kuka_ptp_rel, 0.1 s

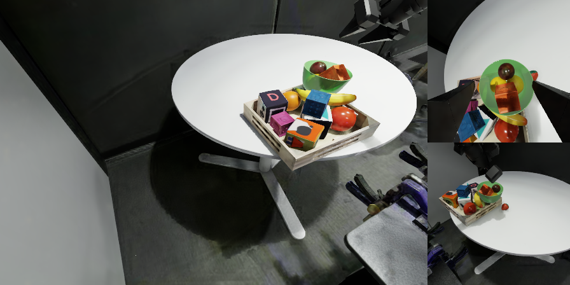R joints -12 124 130 -57 -20 10, 550 -60 236, 66 21 -72, -11 -92 -37, 84. Camera 148 554 482, 65 -25 -72, -43 -90 -8

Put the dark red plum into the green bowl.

PTP_REL {A1 0.08, A2 0.07, A3 -0.04, A4 0.15, A5 0.06, A6 0.06}
GRIP(86.0)
